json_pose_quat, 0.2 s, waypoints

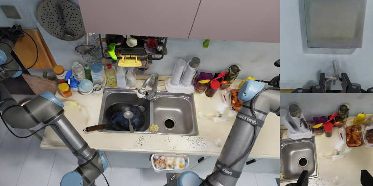R 338 -568 627, 49 -8 -87, -17 -98 0, 82. L 890 737 455, 99 4 -14, 4 -100 0, 29. Camera -117 6 1314, 52 -4 -85, -1 -100 4
{"right": {"position": [0.338, -0.568, 0.627], "rotation": [0.020, 0.963, -0.084, 0.255], "gripper": 0.082}, "left": {"position": [0.890, 0.737, 0.455], "rotation": [0.014, -0.756, -0.017, -0.655], "gripper": 0.029}}

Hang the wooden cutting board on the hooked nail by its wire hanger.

{"right": {"position": [0.339, -0.569, 0.626], "rotation": [0.020, 0.962, -0.082, 0.261], "gripper": 0.083}, "left": {"position": [0.904, 0.736, 0.454], "rotation": [0.014, -0.757, -0.016, -0.653], "gripper": 0.000}}
